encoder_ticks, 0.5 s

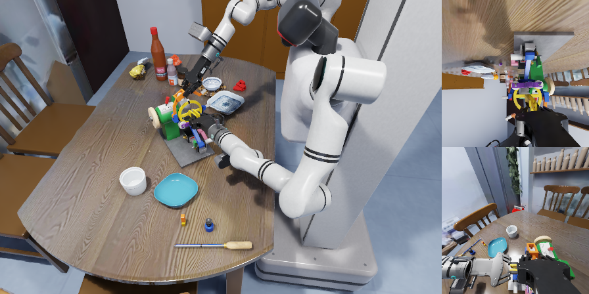R joints 40 67 -122 -116 -121 -48 212, 409 -73 253, 51 53 -68, 64 -76 -11, 24. L joints -6 -105 136 93 10 6 146, 365 -30 183, 63 -75 -19, 77 64 1, 18. Camera 158 725 807, 11 -70 -71, -99 -15 -1
2508,2810,662,732,675,1506,4458,24,1982,857,3598,3109,2159,2112,3706,18

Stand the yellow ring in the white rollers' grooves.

2307,2870,658,674,488,1641,4438,0,1982,857,3598,3109,2159,2112,3706,0
